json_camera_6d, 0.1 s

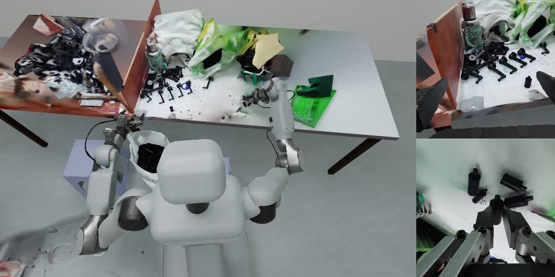R 238 -239 1375, -36 0 93, -32 94 -12, 16. L -380 -142 1179, 22 -72 66, 98 18 -12, 100. Camera 1136, -2 -48 -88
{"right": {"position": [0.238, -0.239, 1.375], "rotation": [0.879, 0.338, 0.336, -0.315, 0.941, -0.123], "gripper": 0.016}, "left": {"position": [-0.380, -0.142, 1.179], "rotation": [0.034, -0.673, -0.739, 0.975, 0.184, -0.123], "gripper": 0.100}}

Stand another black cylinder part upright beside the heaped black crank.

{"right": {"position": [0.209, -0.245, 1.344], "rotation": [0.904, 0.223, 0.365, -0.211, 0.975, -0.073], "gripper": 0.000}, "left": {"position": [-0.380, -0.142, 1.179], "rotation": [0.034, -0.673, -0.739, 0.975, 0.184, -0.123], "gripper": 0.100}}
